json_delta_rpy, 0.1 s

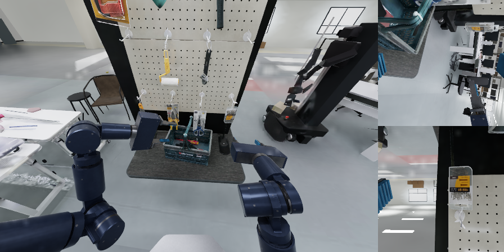R 527 -260 321, 91 -14 -40, 15 99 0, 92. L 561 83 338, 46 -76 -45, 19 -41 89, 92. Base. Head 0 40. Camera 147 -1 727, 77 0 -64, 0 -100 1

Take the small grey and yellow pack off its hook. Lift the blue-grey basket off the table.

{"right": {"grip": 0.99}, "base": {"forward": 5.2, "left": 0.5, "turn_left": 0.1}}
